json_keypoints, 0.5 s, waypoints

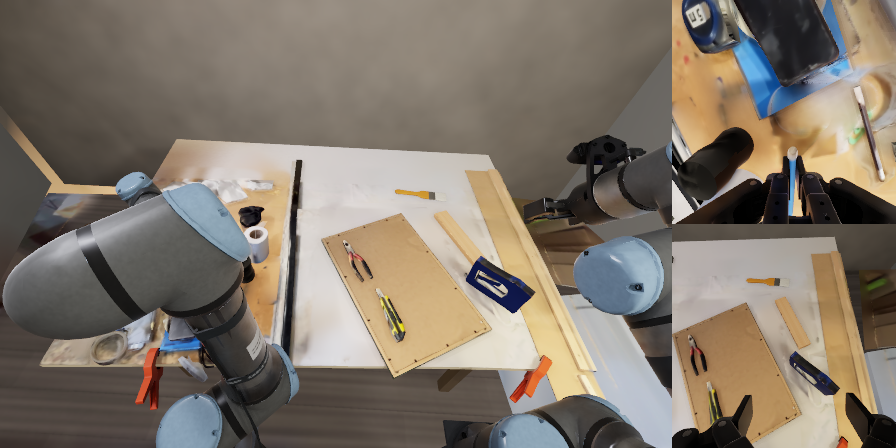R 372 -370 429, 48 -1 -88, 0 -100 1, 88. L 464 467 94, 5 -24 -97, 26 94 -21, 9. Camera -86 56 899, 66 1 -75, 5 -100 3
{"right": {"points": [313.9, -368.3, 534.2, 371.6, -316.0, 428.2, 371.8, -423.6, 429.8]}, "left": {"points": [457.6, 495.8, 210.1, 467.6, 481.1, 90.5, 460.0, 453.7, 96.8]}}

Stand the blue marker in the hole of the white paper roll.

{"left": {"points": [503.8, 509.1, 261.8, 461.9, 477.5, 153.4, 468.2, 459.1, 158.2]}}
